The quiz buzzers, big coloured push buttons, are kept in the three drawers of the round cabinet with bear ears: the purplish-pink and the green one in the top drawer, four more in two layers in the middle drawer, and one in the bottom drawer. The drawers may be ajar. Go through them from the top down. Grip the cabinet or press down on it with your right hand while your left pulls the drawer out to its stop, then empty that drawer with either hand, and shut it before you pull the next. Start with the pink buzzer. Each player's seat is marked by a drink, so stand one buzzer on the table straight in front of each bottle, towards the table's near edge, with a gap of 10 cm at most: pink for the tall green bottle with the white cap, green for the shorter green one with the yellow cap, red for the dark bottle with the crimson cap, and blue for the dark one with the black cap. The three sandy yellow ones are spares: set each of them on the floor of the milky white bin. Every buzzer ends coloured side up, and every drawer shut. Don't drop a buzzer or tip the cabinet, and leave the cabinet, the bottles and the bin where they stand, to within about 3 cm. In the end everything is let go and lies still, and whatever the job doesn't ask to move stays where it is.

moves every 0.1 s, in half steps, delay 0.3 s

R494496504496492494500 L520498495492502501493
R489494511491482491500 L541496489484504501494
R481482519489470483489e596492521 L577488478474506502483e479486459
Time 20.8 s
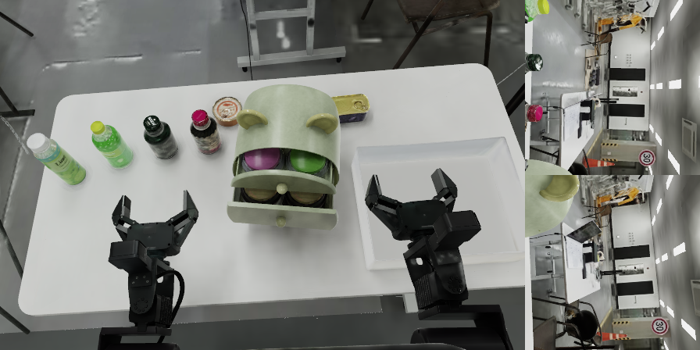C565 R550665333490502599599509510105e560643195 L440671328495498600600498505106e442645192

R476478526484462479489e621486539 L600488469466508502486e477486462
R470472528484454473484 L622480465462514501476
R468470528484452473490 L624480463460512501483
R472468532484452473486 L624474465462510501475e517508519
R472468534482454473490 L626474467462510499483e515516547
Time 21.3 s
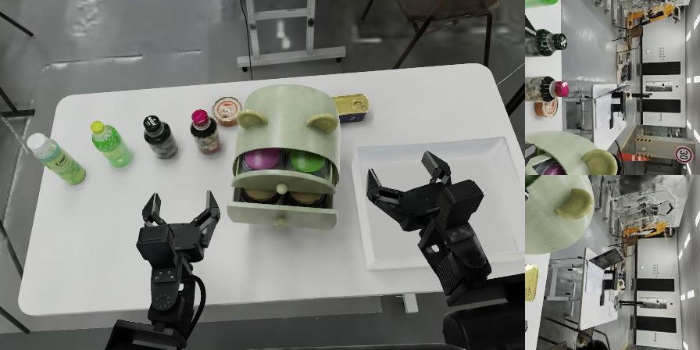C565 R544664337464519591593498537093e576641203 L459671322500526597600501500083e441644188

R472468534482454473486 L618472473464514501478
R473464536484454473491 L613470478468512500486
R477468538484454473486 L581474488478508502486
R475470538484454473490 L554476498488506501492e497512572
R477470538484456473486 L524488502494502500500
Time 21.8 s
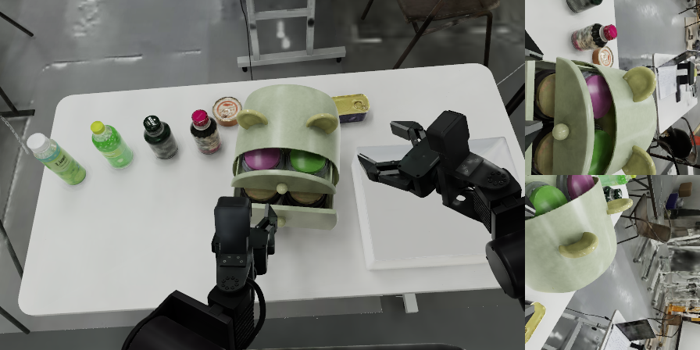C565 R536660343437546562566490574073e592632226 L489669312507560580600500492049e446646195

R475470538484456473491 L504496506
R477470538484456475487 Le475502518
R475470538484458477491 Le467502520
R482476531489470483491 L496500504
R486478525495480486495
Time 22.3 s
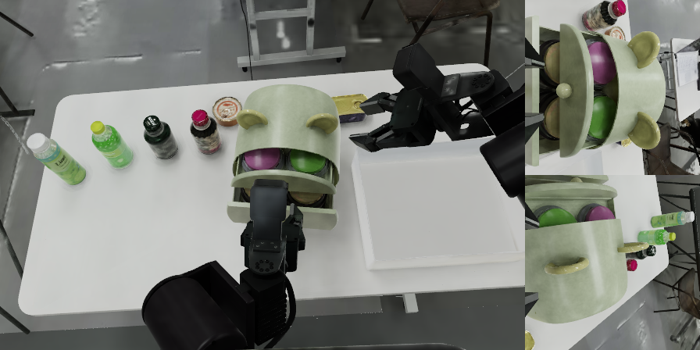C565 R529656349432569523528495596054e594619253 L496666311509565576599499489042e446648207

R495490512497492492500
R494494506 Le483500511
Le485500511
hold
hold
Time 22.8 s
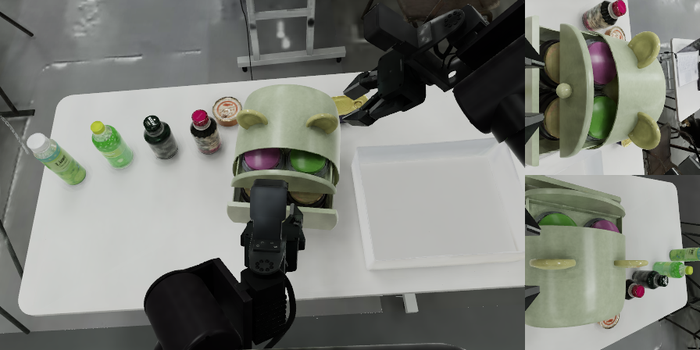C565 R527652353436577508512500599046e588609268 L496666311509565576599499489042e442648209

hold
R488516503 L501514516
R476532506 L504530532
R464544505 L505542544
R462548505 L508546550e472498556
R466544502 L505536540e466496555
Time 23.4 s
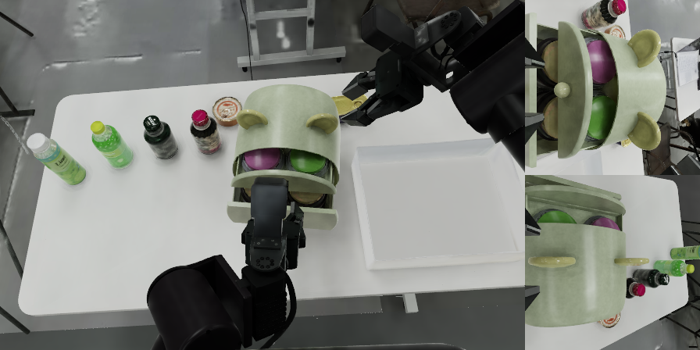C565 R524655354437577508512499599046e586610268 L496669315509564576599500489042e440648213

R472536500 L498524532
R476530500 L504518524
R478528500 L502518524
R488518499500498500460 L503510514500500500466e484496525
R496508498500498500460 L502502504500500500466e483496519
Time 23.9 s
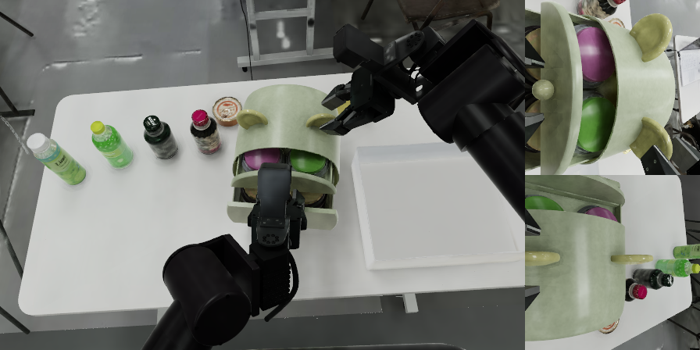C565 R517664355436577508512499599046e579613270 L497677324508564576599500489042e436648222

R500502498500500500467 L498500502500500502477
R500502498500500500487 L500500500500500500488
R500500498500500500488 L500500500500500500488
R500500498500500500488 L500500500500500500488
hold
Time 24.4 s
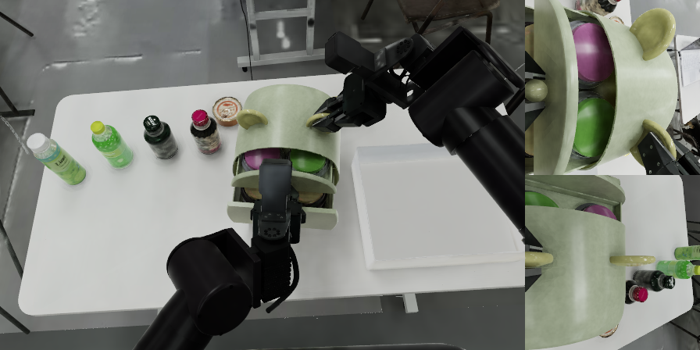C565 R515666355436577508511499599014e577613270 L497678326508565576599500489020e434647224

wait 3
L499500482
L497500462
L494500444
L493500434e459496465
L494500442e458494473
L497500454
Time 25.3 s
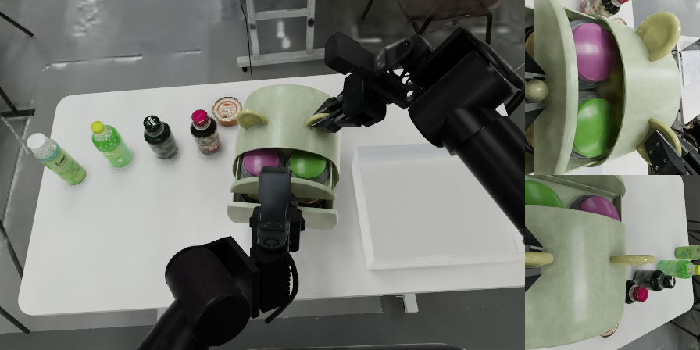C565 R515666355437577508511499599014e578613270 L497678319508565576599500489020e432647221

L497500464
L498500470
L499500484500500500520
L500500494500500500520
L500500498500500500516
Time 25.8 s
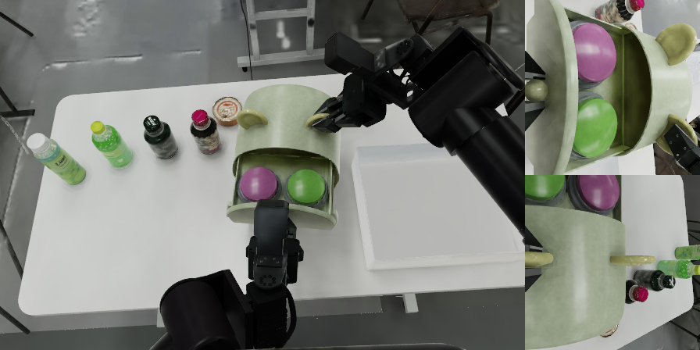C565 R515666355437577508511499599014e578613270 L496678309508564576599500489020e426647215

L500500498500500500505
hold
hold
hold
hold
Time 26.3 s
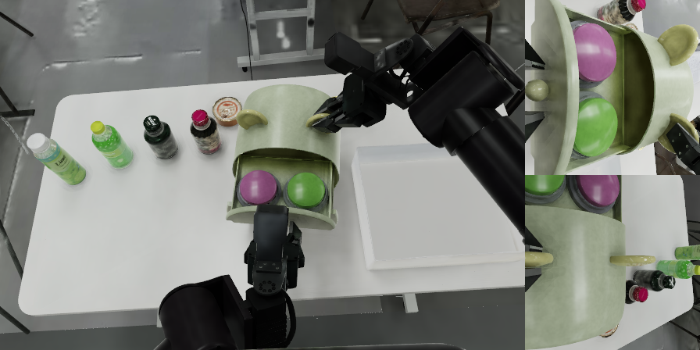C565 R515666355437577508511499599014e578613270 L496678308508564576599500489039e425646214

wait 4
L499480490500502500500
L497460480498504500500
L493450486490514503510
L490450499484522503510
L480438524476528506521
L475434536469532508517e523486627
L466446585463514511521e461436699
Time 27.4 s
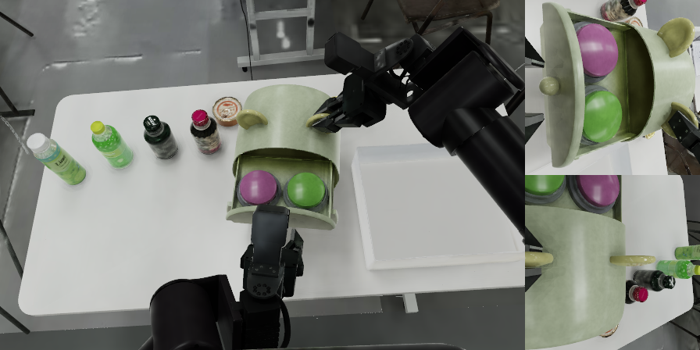C565 R515666355437577508511499599014e578613270 L495671303515571569598501478047e424645220

L460466613453504517514e400358752
L451486626453496521514e426348726
L439498631462490527508e478364670
L463512593485492517505
L497528542
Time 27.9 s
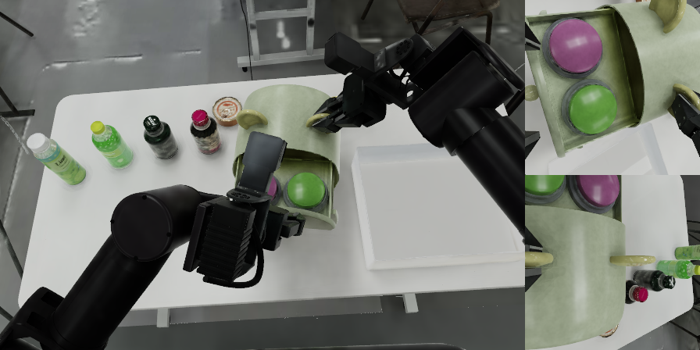C565 R515666355437577508511499599014e578613270 L491664316518592535593495465076e420634250

L505522512e499486512
L502506504e493486509
L498496504
hold
hold
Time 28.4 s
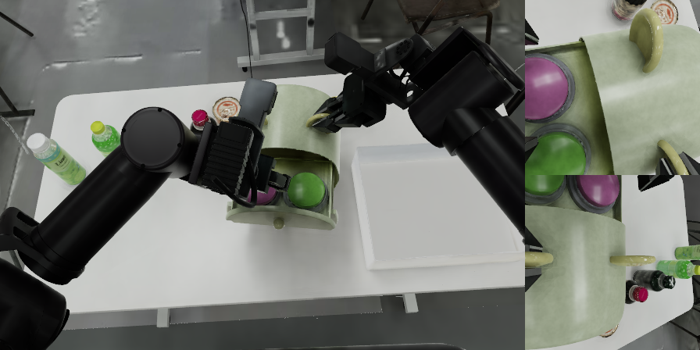C565 R515666355437577508511499599014e578613270 L487668328509595529595500468080e419620267

L502514502
L502530502
L502538498
L504534496e492494503
L504526496e490490505
L496520500
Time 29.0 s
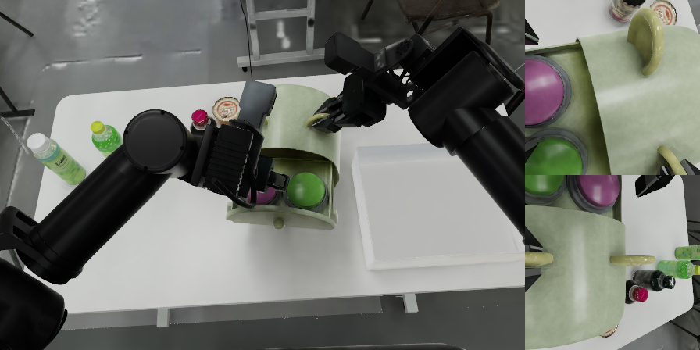C565 R515666355437577508511499599014e578613270 L486673329509595530595501469080e418620267

L498518502
L498520500
L500514498498500500475
L502506498498500500475
L502500500500500498483
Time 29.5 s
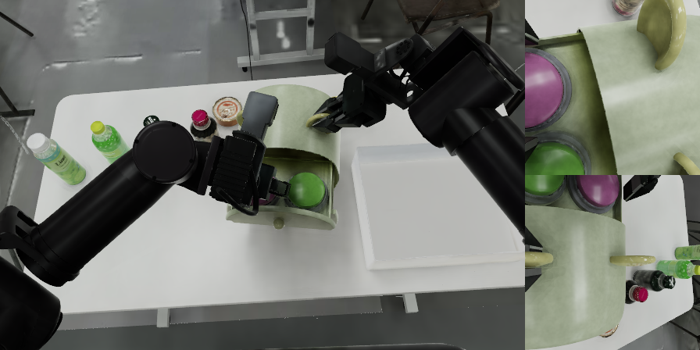C565 R515666355437577508511499599014e578613270 L487678329509595530595501468080e417620267

L502500500500500498487
L502500500500500500487
L502500500500500500487
hold
hold
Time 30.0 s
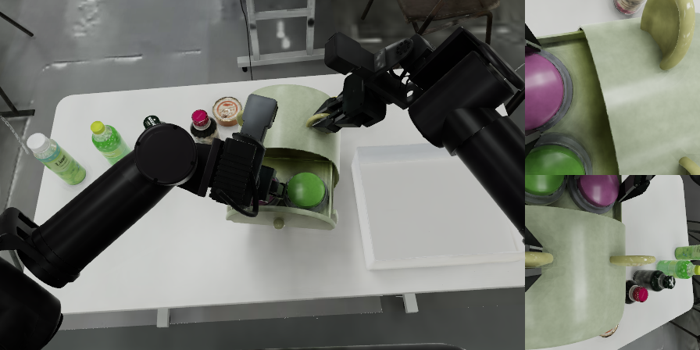C565 R515666355437577508511499599014e578613270 L487679329510595530595500468070e417620267

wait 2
L502488500
L500474500
L500454504
L498442506
L489440509502496500490
L477442510502494500490e467460514
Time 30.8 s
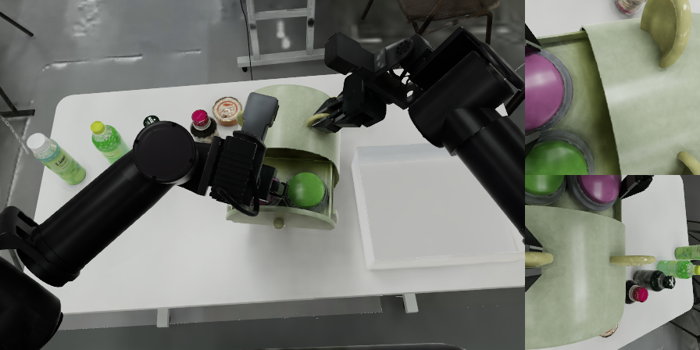C565 R515666355437577508511499599014e578613270 L487676328510595529595500468070e417619267

L441464512502480500490e442462498
L405484515502470502490
L378510507500466502490
L368522504500466500490
L366538500500470500490e422478448
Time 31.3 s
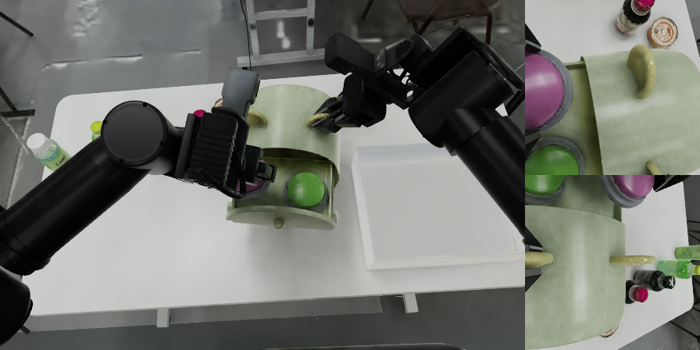C565 R515666355437577508511499599014e578613270 L479664330507595530598500478070e409613268

L369546498500476502490e430474449
L369554496498482504490
L373558493498484502490
L369560494498484502490
L371562493498484500490
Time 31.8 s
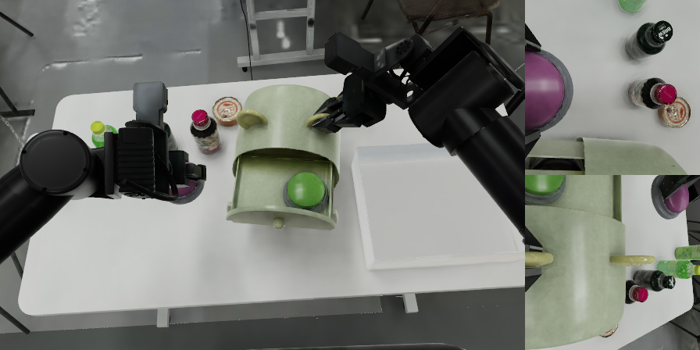C565 R515666355437577508511499599014e578613270 L444674331499595531600499505070e390609254

L371562493500484500490
L369560492500484502490
L371560491498484502490
L371560491498484502490
L371560491498486502490
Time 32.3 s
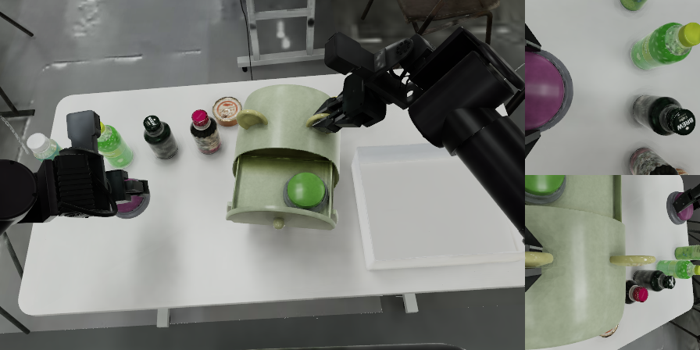C565 R515666355437577508511499599014e578613270 L413689330496595531598499518070e382606245

L371560491498486502490e506514496
L373560491498484502490e514520505
L381562491498482500490
L411564492498488500490
L440564498500492500490
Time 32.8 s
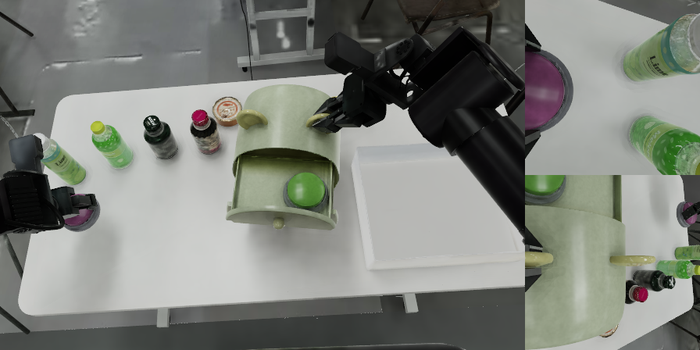C565 R515666355437577508511499599014e578613270 L381705328491595530596500529070e382607244

L476558502
L492550501
L500536502
L500528502
L498512502500500502514
